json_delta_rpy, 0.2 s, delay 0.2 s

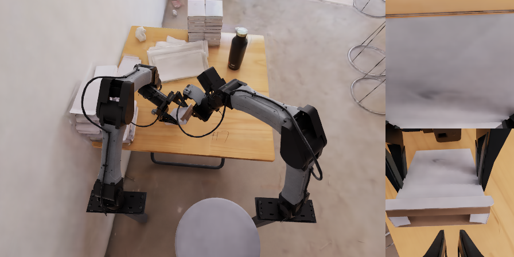R 330 34 130, 18 48 -86, 89 -45 -7, 13. L 345 93 91, -39 -83 -41, 91 -42 -2, 86. Camera -143 26 867, 48 2 -88, 4 -100 0

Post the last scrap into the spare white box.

{"right": {"position": {"x": -0.3, "y": 1.5, "z": -0.6}, "rotation": {"roll": -0.1, "pitch": 0.1, "yaw": 0.0}, "grip": 0.13}, "left": {"grip": 0.85}}
